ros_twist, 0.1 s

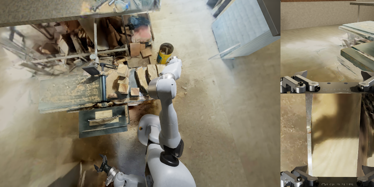R 48 -783 116, 3 -8 -100, 94 34 0, 102. L 538 209 99, 94 -17 -29, -18 -98 0, 102. Camera 233 -394 968, 3 -15 -99, -97 -22 0

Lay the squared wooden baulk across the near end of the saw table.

right_twist: {linear: {x: -0.002, y: 0.003, z: -0.025}, angular: {x: 0.00, y: 0.00, z: 0.00}}
right_gripper: {position: 0.102}
left_twist: {linear: {x: 0.000, y: 0.000, z: 0.000}, angular: {x: 0.00, y: 0.00, z: 0.00}}
left_gripper: {position: 0.102}
